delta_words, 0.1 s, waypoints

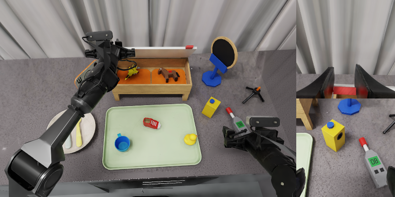R 296 553 225, -2 63 78, 100 1 2, 99. L -126 452 507, -4 33 94, 100 1 4, 24. Camera 722, -1 85 53, 100 1 0

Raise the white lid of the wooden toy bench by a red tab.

R right 1 up 3 away 2 tipaway 1 open 1 L right 4 up 23 away 49 tipaway 5 cw 2 close 3
